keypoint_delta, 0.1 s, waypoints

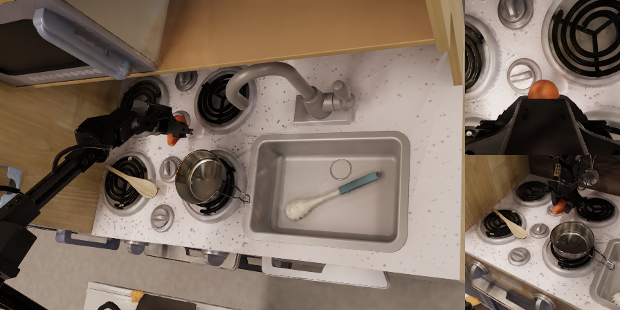R -473 643 299, -13 96 26, 94 20 -26, 30. Camera 767, -46 84 30, 88 48 0

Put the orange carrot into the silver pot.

R501478487530506492474493508
